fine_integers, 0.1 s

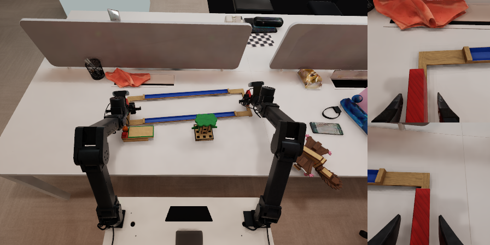R 617 -347 66, 81 10 -58, 12 -99 0, 40. L 542 333 64, 80 9 -59, 11 -99 0, 41. Camera -93 41 915, 53 -2 -85, 0 -100 2
61740,-34736,6610,-27399,-1597,-14107,4020,54234,33300,6394,-27492,-1486,-13970,4102

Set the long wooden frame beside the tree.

62129,-34786,6410,-27482,-1464,-14150,4032,54664,33342,6207,-27448,-1431,-14073,4174
